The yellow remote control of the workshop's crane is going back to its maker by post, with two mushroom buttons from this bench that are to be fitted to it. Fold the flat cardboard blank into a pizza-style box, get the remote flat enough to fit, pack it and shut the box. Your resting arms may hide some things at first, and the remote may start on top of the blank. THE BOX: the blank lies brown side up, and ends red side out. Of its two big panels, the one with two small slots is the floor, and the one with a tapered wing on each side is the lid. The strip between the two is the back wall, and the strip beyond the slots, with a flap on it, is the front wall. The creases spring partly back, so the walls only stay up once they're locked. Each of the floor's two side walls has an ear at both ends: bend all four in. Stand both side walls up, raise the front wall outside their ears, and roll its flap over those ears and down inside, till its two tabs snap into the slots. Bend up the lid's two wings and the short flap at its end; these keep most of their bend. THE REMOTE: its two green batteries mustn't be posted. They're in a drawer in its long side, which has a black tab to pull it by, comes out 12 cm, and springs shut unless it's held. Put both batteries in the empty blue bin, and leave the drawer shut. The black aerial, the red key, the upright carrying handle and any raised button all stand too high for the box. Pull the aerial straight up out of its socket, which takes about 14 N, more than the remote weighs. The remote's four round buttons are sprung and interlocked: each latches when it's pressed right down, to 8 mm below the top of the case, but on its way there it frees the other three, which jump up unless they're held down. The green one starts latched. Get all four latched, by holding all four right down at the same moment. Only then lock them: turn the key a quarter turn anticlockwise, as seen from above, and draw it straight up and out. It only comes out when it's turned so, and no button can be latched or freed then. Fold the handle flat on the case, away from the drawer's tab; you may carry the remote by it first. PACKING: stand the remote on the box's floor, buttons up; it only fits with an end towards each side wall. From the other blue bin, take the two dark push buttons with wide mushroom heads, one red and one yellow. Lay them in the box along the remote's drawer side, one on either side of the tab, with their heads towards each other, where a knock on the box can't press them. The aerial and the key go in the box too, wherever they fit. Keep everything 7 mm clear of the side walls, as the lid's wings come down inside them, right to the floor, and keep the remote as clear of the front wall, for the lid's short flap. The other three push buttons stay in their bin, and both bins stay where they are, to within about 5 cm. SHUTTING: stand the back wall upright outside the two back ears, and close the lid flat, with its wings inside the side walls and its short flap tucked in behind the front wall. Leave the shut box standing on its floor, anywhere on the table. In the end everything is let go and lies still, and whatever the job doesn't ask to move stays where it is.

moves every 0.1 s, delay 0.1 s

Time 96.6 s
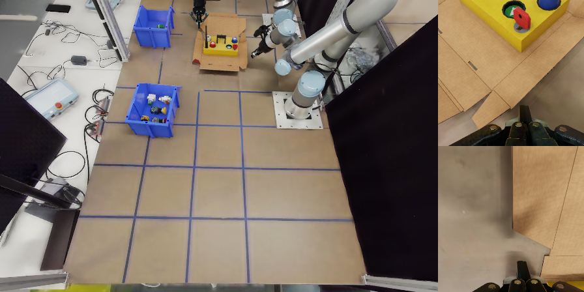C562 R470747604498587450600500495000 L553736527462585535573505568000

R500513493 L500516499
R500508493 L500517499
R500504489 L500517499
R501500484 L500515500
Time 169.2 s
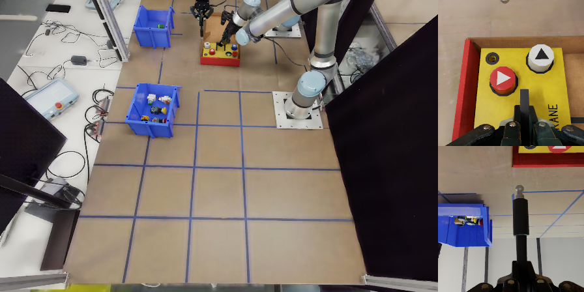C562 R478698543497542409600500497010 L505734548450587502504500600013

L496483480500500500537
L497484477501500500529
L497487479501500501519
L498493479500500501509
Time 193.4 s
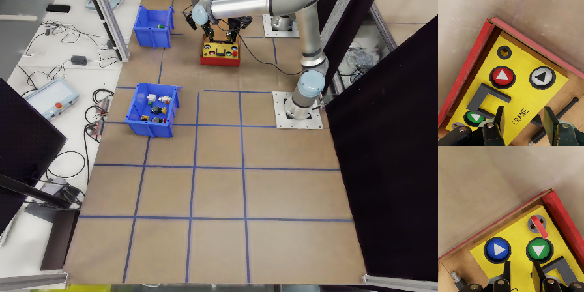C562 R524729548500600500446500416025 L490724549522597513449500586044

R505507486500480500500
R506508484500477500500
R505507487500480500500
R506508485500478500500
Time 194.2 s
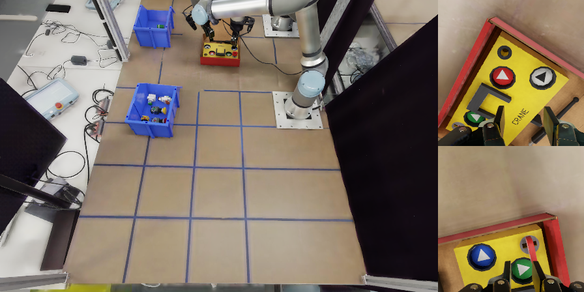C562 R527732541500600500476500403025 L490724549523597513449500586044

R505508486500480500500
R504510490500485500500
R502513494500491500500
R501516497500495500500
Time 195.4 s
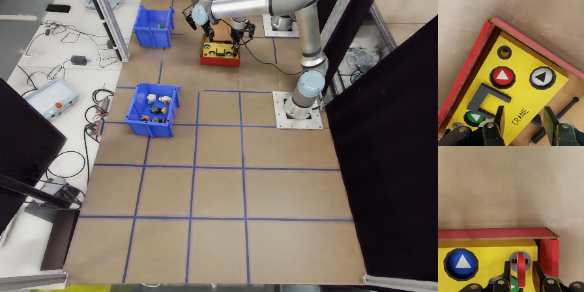C562 R528740537500600500496500400025 L490724549522597513449500586044

R501503501500500499475
R501502501500500499475
R501502501
R500501501500500500485
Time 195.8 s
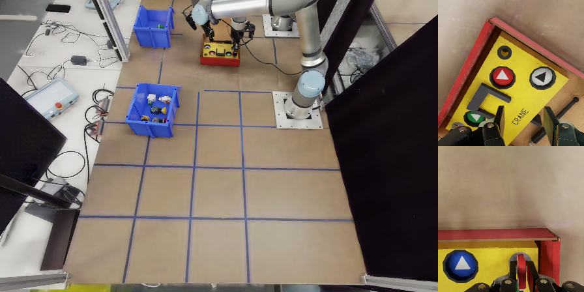C562 R529740537500600500496500400011 L490724549522597513449500586044

R500501501500500500492
R500501500500500500492
R500500500501500500492
hold
R500500501
R500500501
R500500501
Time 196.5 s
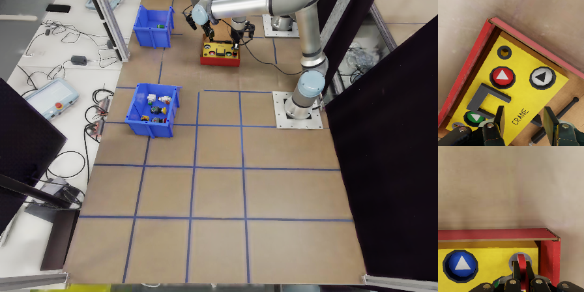C562 R528740537500600500496500400007 L490724549522597513449500586044

R500500501500482500492
R500500501500464500492
R501500500500446500492
R501500500500435500492
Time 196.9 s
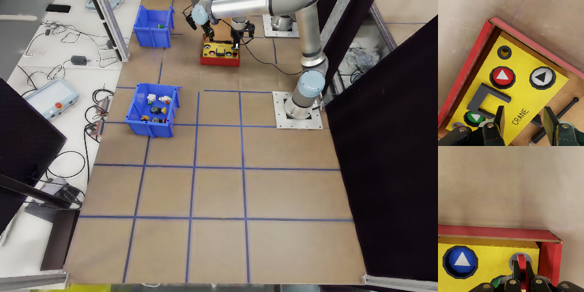C562 R528740537500600500514500401007 L490724549522597513449500586044

R501500500500429500492
R501500500500426500492
R501500500500425500492
R501500500500424500492
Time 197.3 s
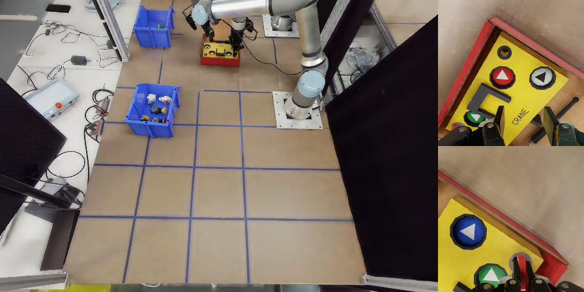C562 R528740537500600500561500421007 L490724549522597513449500586044

R501500500500424500492
R501500500500423500492
R501500500500442500492
R501500500500460500492
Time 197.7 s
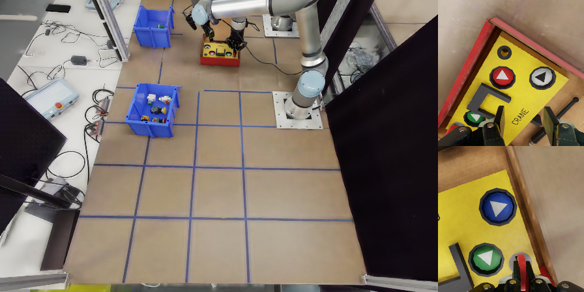C562 R529740537500600500596500472007 L490724549522597513449500586044

R501500500500477500492
R501500500500489500492
R501494500500495500492
R501488500
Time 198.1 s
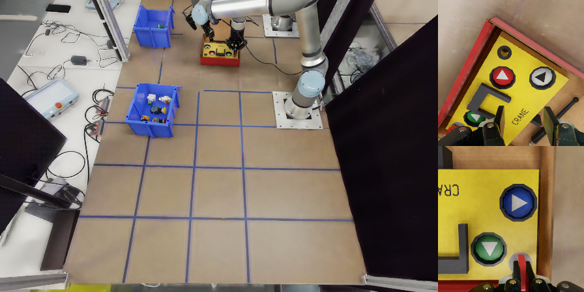C562 R529740537500600500600500498007 L490724549522597513449500586044

R501482500
R499477499
R498463499
R498452499
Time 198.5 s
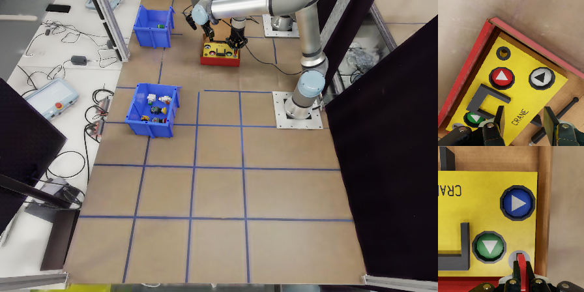C562 R529738538501600500600499499007 L490724549522597513449500586044

R499441499
R499434499
R499447499
R499462499
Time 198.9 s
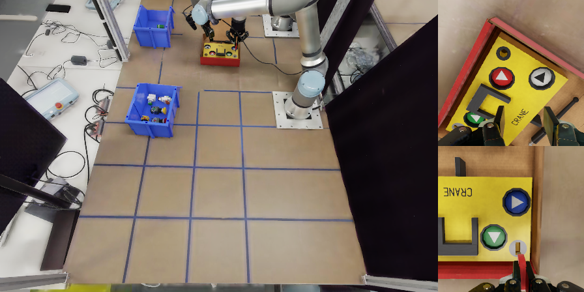C562 R529726538501600500600499499007 L490724549522597513449500586044

R500477499
R499487499
R500493499
R500498499
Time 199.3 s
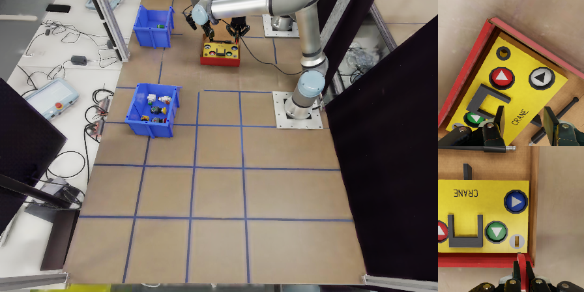C562 R529718538501600500600499499007 L490724549522597513449500586044

hold
R500503500
R500504500
R500504500
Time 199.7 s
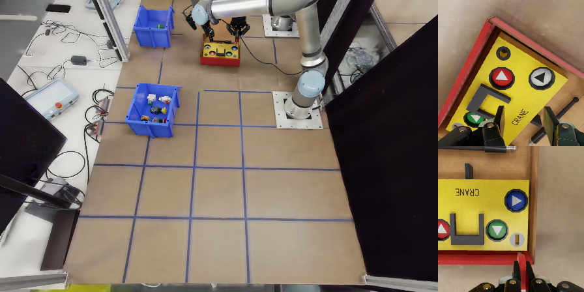C562 R529717537500600500600500499007 L490724549522597513449500586044

R500504501
R500503501
R500502501
hold
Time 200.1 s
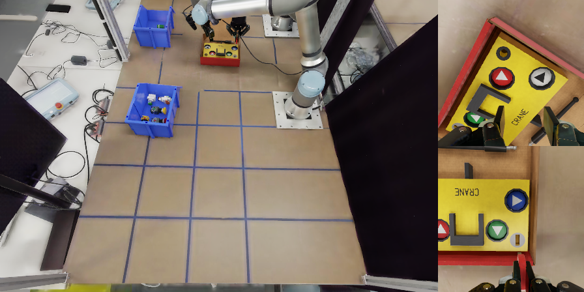C562 R529718537500600500600500499007 L490724549522597513449500586044

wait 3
L496500498
L487499490501502501500
L472498478501505503500
L454496463502508505500
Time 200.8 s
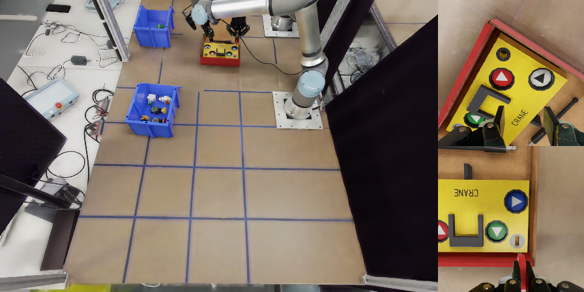C562 R529718537501600500600499499007 L489723548522597513450500587044

L437496445502511507500
L423494427502514508500
L412493409501516509500
L430494425501513507500
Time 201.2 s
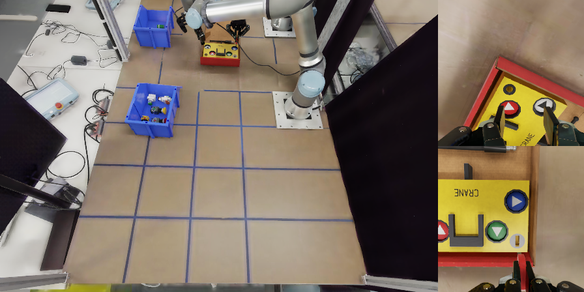C562 R529718537501600500600499499007 L475722537518597513457496590044

L426493412500514508500
L423493398499516509500
L439494416499513507500
L435493400498515508500
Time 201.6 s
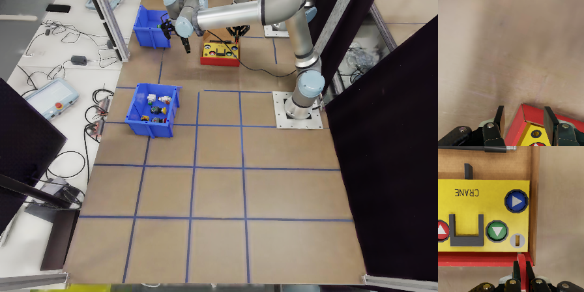C562 R529718537500600500600500499007 L457720516512599512469493595044

L434492386498516508500
L448494406498513506500
L447493391497515506500
L449492381496516506500
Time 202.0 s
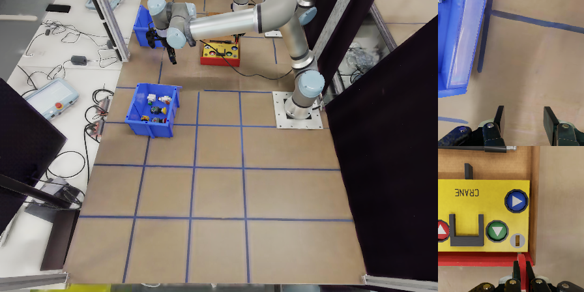C562 R529718537500600500600500499007 L442718491507599509482492598044

L461494404497513504500
L463493394496514504500
L467493391496514504500
L471493387495514504500
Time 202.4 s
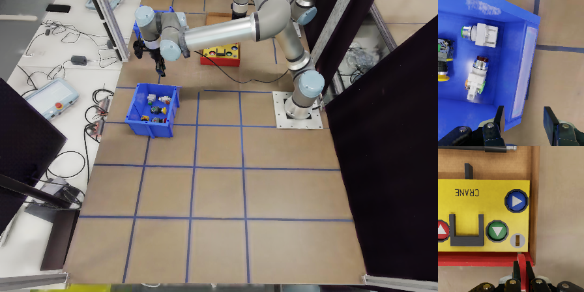C562 R529718537500600500600500499007 L430715463503600505495495600044

L475493391495513503500
L481494405496511503500
L488496428497509502500
L493498453498506501500
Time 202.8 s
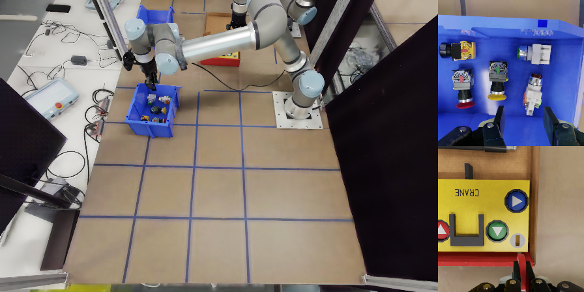C562 R529718537500600500600500499007 L425714441501600501505499600044

L496500472499503500500
L498501485
L499502493
L500502496
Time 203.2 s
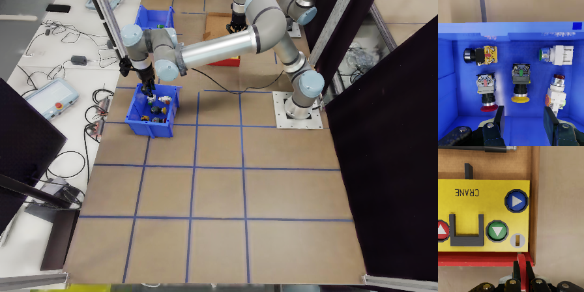C562 R529718537500600500600500499007 L424713432500600500508500600044

L500502498
hold
hold
hold
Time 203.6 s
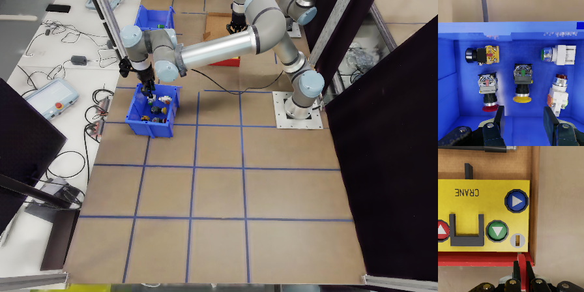C562 R529718537500600500600500499007 L424713431500600500508500600044

hold
R499501500500500501492
R495504500500499503492
R490509500500499506492
R483514501500498509492
R476519502500498512492
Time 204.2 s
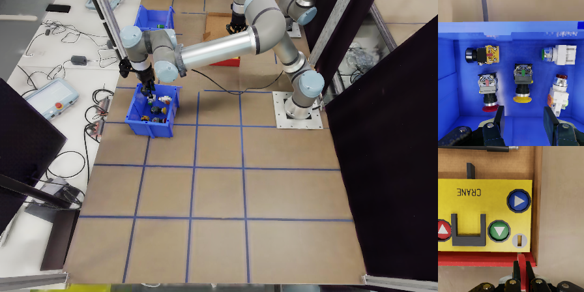C562 R528719537498600500600502499007 L424713431501600500508500600044

R470522504500498516492
R466524506500498519492
R464524508500498522492
R463523511500498524492
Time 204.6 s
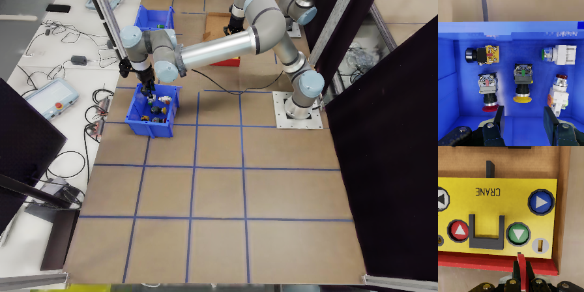C562 R520725538484599500599516501007 L424713431501600500508500600044

R464521513500498525492
R466517517500499527492
R469513520500500527492
R474508523500501528492
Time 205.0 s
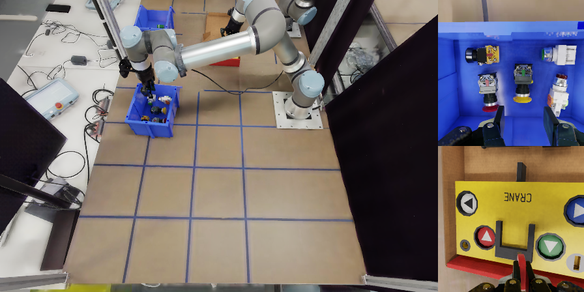C562 R511730541463593499593537502007 L423713431500600500508500600044

R479503526500502527492
R484498529501502527492
R489493530501503526492
R494490531501503524492
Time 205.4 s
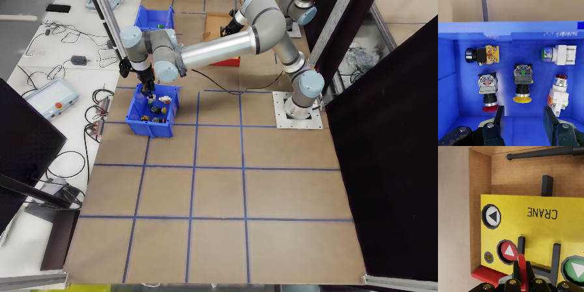C562 R506730547443582499582557501007 L424714431501600500508500600044

R498487530500504522492
R501486528500504519492
R503487525500504517492
R503488521500503513492
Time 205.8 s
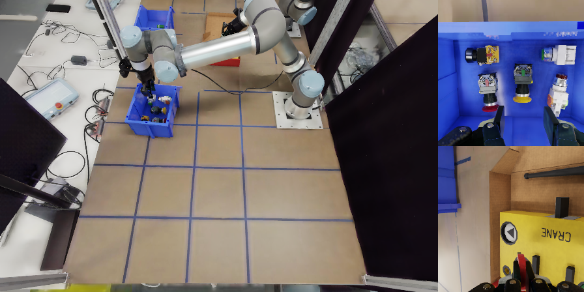C562 R506728553431572501572569499007 L424713431500600500508500600044

R503491516500502510492
R502494510500501506492
R501496506500501504492
R500498504
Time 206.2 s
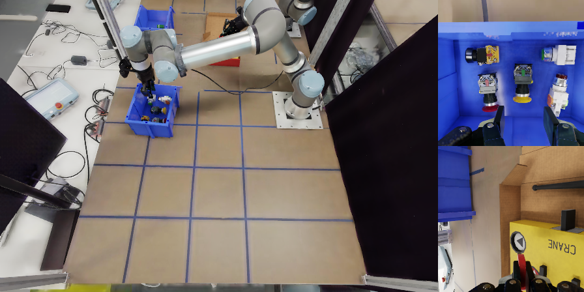C562 R506726557424565503565576498007 L424713431500600500508500600044

R500499502
hold
hold
hold
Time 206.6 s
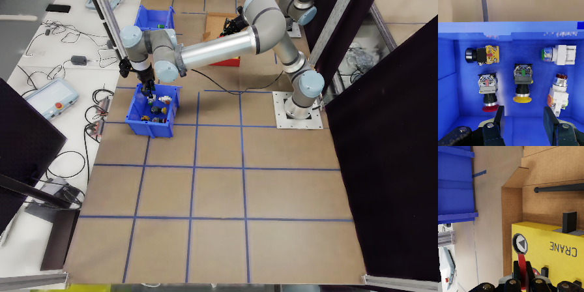C562 R507725558423564503564577497007 L424713431500600500508500600044

hold
R500506500
R500512500
R500518500
R500522500
R500520500
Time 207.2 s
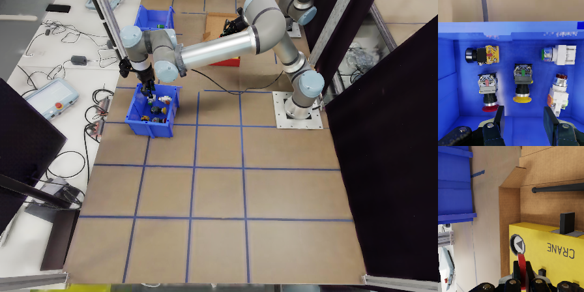C562 R507728558423564503564577497007 L424713431500600500508500600044

R500520500
R500521500
R500522500
R500524500
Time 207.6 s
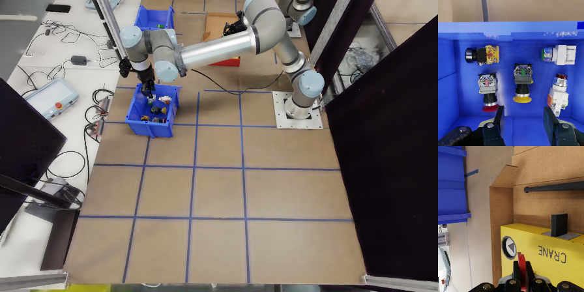C562 R507733558423564503564577497007 L424713431500600500508500600044

R500520500
R500515500
R500509500
R500505500
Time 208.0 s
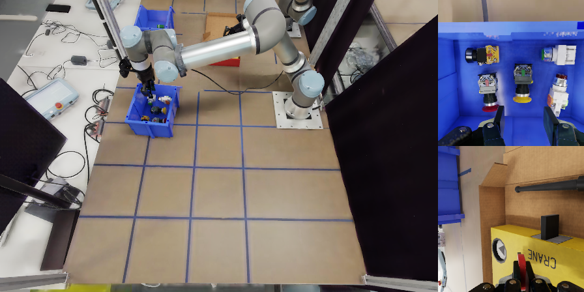C562 R507737558423564503564577497007 L424713431500600500508500600044

R500502500
R500501500500500499514
R500501500500500499510
R500500500500500500510
